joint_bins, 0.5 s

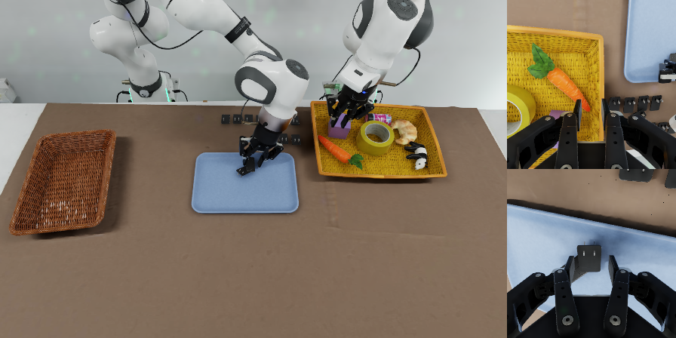R joints 25 21 27 -111 -30 118 -117, 404 -18 28, 13 -32 -94, -10 94 -33, 48. L joints 1 -32 -28 -145 -27 119 -6, 370 228 173, 2 -17 -99, 0 -99 17, 28. Camera 1033 -45 868, -58 3 -81, 2 100 2

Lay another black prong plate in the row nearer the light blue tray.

128 128 128 129 128 128 128 139 128 128 128 128 128 128 128 78
